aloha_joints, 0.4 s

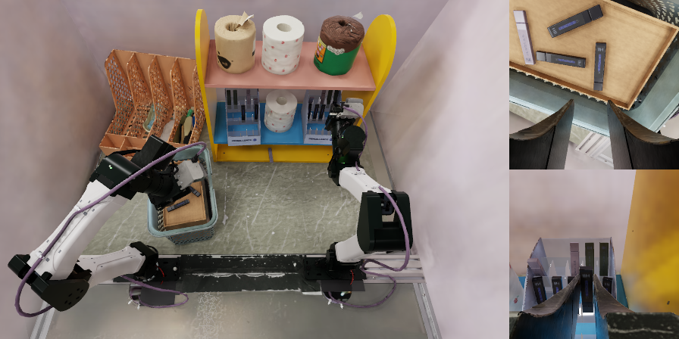R joints 1 85 44 53 3 -1, 466 -304 280, 98 -3 21, -3 -100 0, 13. L joints -35 61 75 -81 3 29, 158 208 227, 29 -25 -92, -87 -46 -15, 35. Camera -178 -8 951, 51 -3 -86, -1 -100 3
[-0.610, 1.073, 1.305, -1.406, 0.046, 0.508, 0.39, 0.024, 1.491, 0.766, 0.923, 0.050, -0.014, 0.14]

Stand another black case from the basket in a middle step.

[-0.609, 1.194, 1.221, -1.405, 0.047, 0.501, 0.39, 0.020, 1.567, 0.828, 0.926, 0.047, -0.013, 0.00]
